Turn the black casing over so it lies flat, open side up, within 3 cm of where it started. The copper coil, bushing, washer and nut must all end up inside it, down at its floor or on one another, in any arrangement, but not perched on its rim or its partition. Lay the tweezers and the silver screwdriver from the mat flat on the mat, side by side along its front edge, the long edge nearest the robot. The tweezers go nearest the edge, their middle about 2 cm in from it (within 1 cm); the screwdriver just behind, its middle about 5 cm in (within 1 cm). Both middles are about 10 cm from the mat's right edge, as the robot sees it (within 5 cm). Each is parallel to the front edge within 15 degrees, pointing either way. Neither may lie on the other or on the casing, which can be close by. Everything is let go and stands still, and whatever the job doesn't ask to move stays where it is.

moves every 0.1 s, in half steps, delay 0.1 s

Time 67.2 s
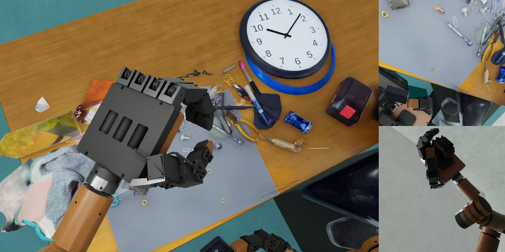C571 R540682234433455559567497574049e664649193 L519627289572569496494513599034e404609209

R542544529435538508500e520514466
R538538522448530507500e517510472
R530530516463522505500e513508479
R517518509480512503500e507504487
R506506503493504501500e504502496
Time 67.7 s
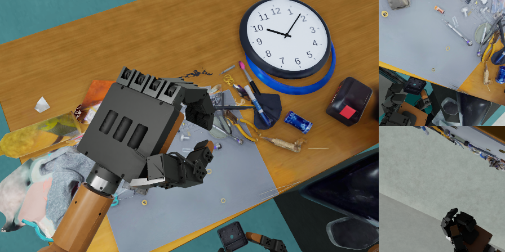C571 R549691240453484587582529550049e668652187 L519627289572569496494513599034e404609209

hold
hold
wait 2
R500500503
R497500506
R497500506
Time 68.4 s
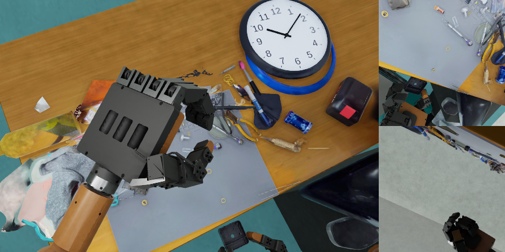C571 R549691240453485587582529549049e669652187 L519627289572569496494513599034e404609209

R499500504
R499500504e511494520
R497500506e511492523
R499502504
R499500504
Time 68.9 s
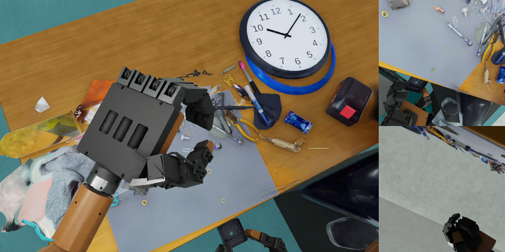C571 R548691242453485587582529549049e669651190 L519627289572569496494513599034e404609209

R499500504
R499500504
R497500503e507494516
R497500503e507492518
hold
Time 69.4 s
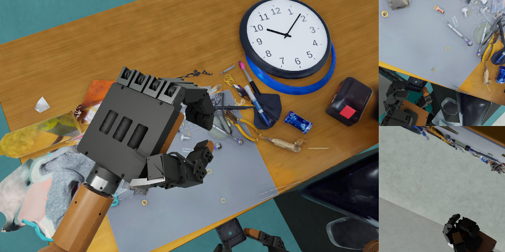C571 R547691242453485587582529549048e669650192 L519627289572569496494513599034e404609209

R499500504
R499500504
R499498504
hold
hold
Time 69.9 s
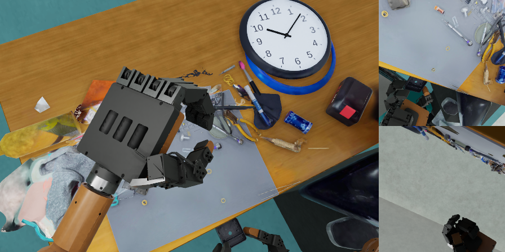C571 R547691243453485587582529549048e669649194 L519627289572569496494513599034e404609209

Re506496509
Re506496509
hold
hold
hold
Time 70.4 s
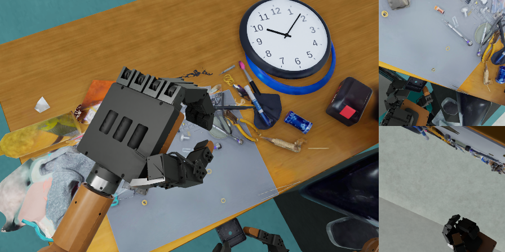C571 R547691243453485587582529549048e670649195 L519627289572569496494513599034e405610209

L501504501e503502500
L506514506500498506500e510502501
L510526507499494510500e520504503
L515534507496492513500e530504504
L520548509493492515500e537504506
L524556507491492520500e544506505
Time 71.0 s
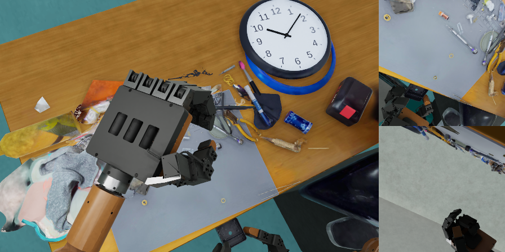C571 R547691243453485587582529549048e670649195 L522636291564577498487514598034e411611209

L527564502491492525500e549506505
L530568496490494527500e554504503
L531572486488496528500e557502503
L531572478487496530500e559500500
L531572469487500532500e562498498
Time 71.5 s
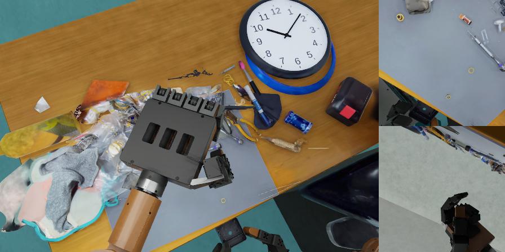C571 R547691243453485587582529549048e670649195 L528655289540591492476519595034e425611210

L533570459487502535500e564496496
L530566454487504535500e564496493
L529558446487506532500e559494492
L525552445487508530500e555492491
L522544445487510530500e551492489
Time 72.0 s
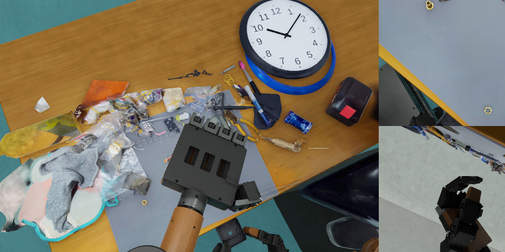C571 R547691243453485587582529549048e670649195 L535673276508598480474522594034e440610208

L517536446490510527500e548492489
L517528452491508523500e540492489
L512522460493508518500e533494490
L510514470496506513500e521496493
L504508484499504507500e513498496
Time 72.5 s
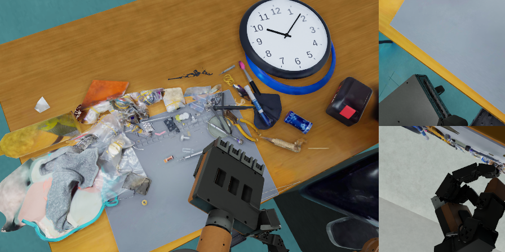C571 R547691243453485587582529549048e670649195 L538681265486595473477523594034e449609206

L501502493e503498500
hold
hold
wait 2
L500512500
L500524500
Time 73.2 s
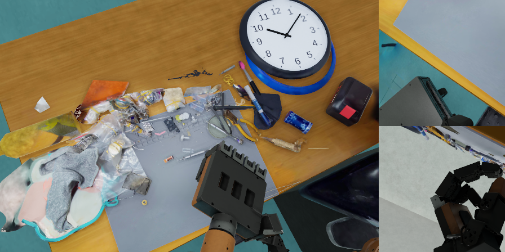C571 R547691243453485587582529549048e670649195 L538682264485595473477523595034e451609205

L501518499
L501518499e504524484
L500524500e504530482
L500522497
L500510497
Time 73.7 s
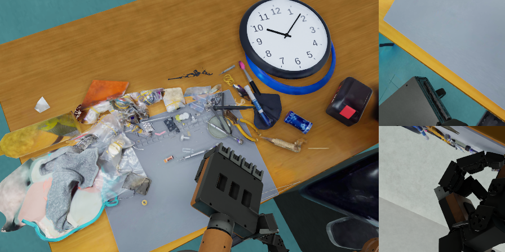C571 R547691243453485587582529549048e670649195 L538687264484595473477523595033e452613203

hold
L504502487500498500500
L507502476500496500500
L506502472499496499500e506520483
L503500483e502518487
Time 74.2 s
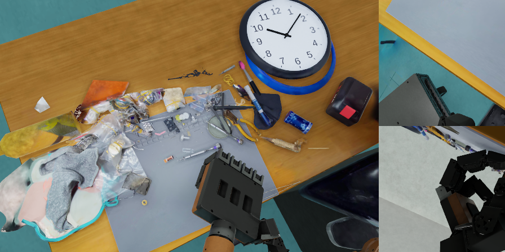C571 R547691243453485587582529549048e670649195 L539687260485595473475523594033e453615201

L504502482499496501500
L506500475
L507500470500496500500
L503502483
L506502486
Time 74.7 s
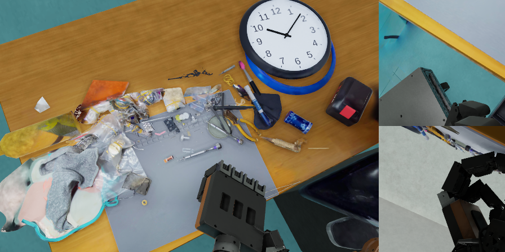C571 R547691243453485587582529549048e670649195 L540687255486595472472523593033e454618199

L509502483
L510502482
L510502482
L509498483
L507496485
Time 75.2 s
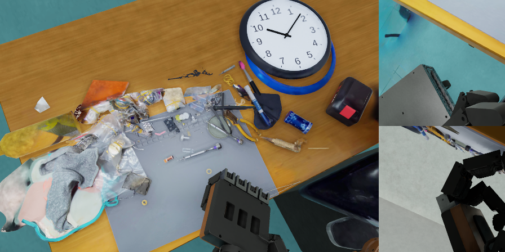C571 R547691243453485587582529549048e670649195 L543687251486595472472524593033e456618197

L504486490
L501476496
L501472501
L501472501
L500470500
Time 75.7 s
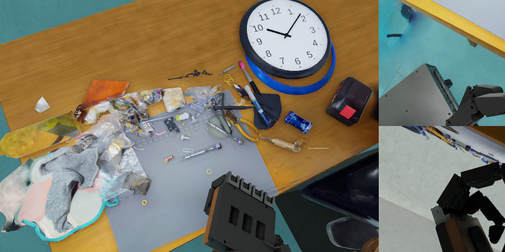C571 R547691243453485587582529549048e670649195 L543682250486595472472524593033e456617198

L500470500
L500472503
L500484503
L500496500
Le499510496
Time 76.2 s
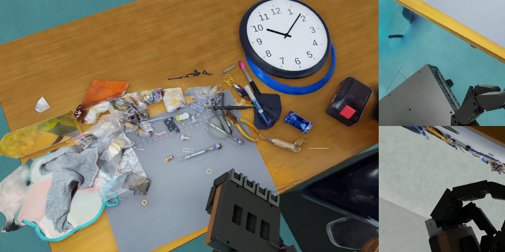C571 R547691243453485587582529549048e670649195 L543677250486595472472524593033e455615200

hold
hold
hold
hold
L497504514e499496504
L487510552501498501500e497486511
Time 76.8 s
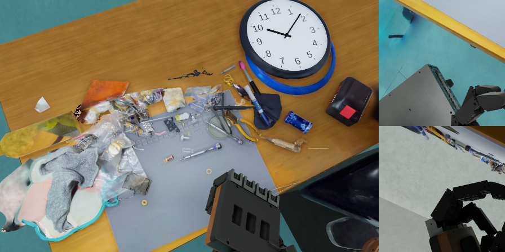C571 R547691243453485587582529549048e670649195 L543677251486595472472524593033e455614200

L471516596500494503500e497474520
L457518618499492501500e496464524
L448512618500492500500e493462524
L450506600501492499500e493468521
L464502563500494497500e496480513
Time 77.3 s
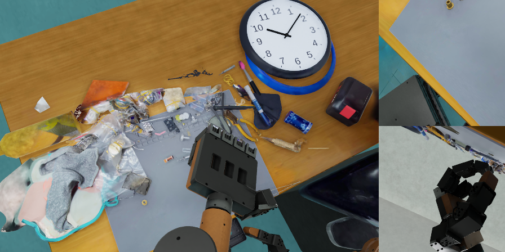C571 R547691243453485587582529549048e670649195 L532681278487595471467523591034e454608204

L484500524e497492506
L497498506
hold
hold
hold
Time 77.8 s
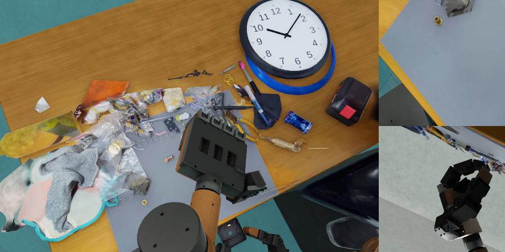C571 R547691243453485587582529549048e670649195 L531681282488595471466524591034e454606206

hold
L500512500
L500524500
L499520499
L499520499
L500526500e510524485
L501518499e507526485
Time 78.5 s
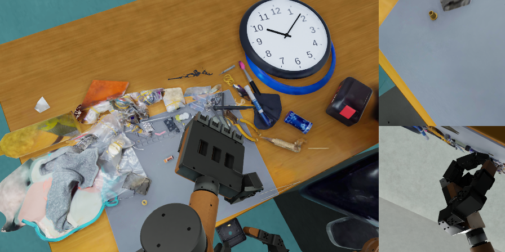C571 R547691243453485587582529549048e670649195 L530686282488595471466523591033e456608204

L501510496
L499504499
L503502489
L507502476
L510502473500502500500
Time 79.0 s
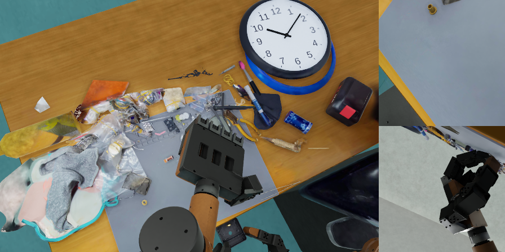C571 R547691243453485587582529549048e670649195 L531687279488595471466524591033e456612202

L506502483
L504502484e494520491
L506500477500502500500e493522490
L509502472
L506502483
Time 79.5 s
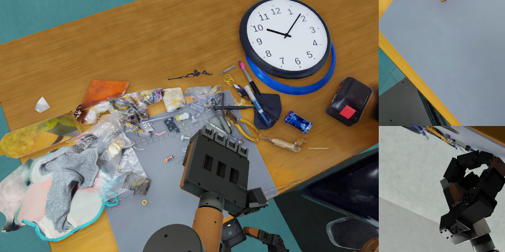C571 R547691243453485587582529549048e670649195 L533687273488595471467524591033e454616201

L506502483500502500500
L507500476
L509502475500502500500
L506502483
L506500483
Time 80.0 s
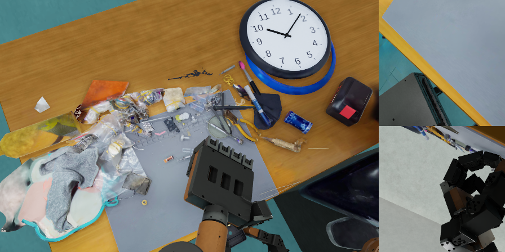C571 R547691243453485587582529549048e670649195 L535687268488595471469524592033e453618200

L507500476500502500500
L510502473
L506502483
L506502483499502501500
L507500476
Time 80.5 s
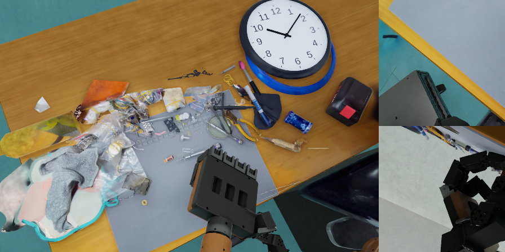C571 R547691243453485587582529549048e670649195 L537687263487595471470524592033e453619198

L510500473500502500500
L506502483
L506502483
L507500476500502500500
L510500473
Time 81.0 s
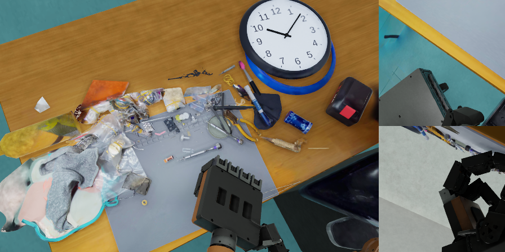C571 R547691243453485587582529549048e670649195 L539687257486595472471524593033e454620197

L506502483
L506502486
L509502483
L510502479
L509502480
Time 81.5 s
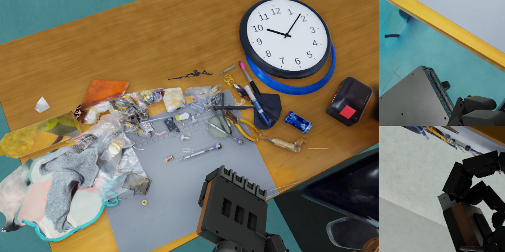C571 R547691243453485587582529549048e670649195 L541688252486595472472523593033e455621196

L507500485
L507496485
L504484490
L501476499e496484516
L500472503e494482517
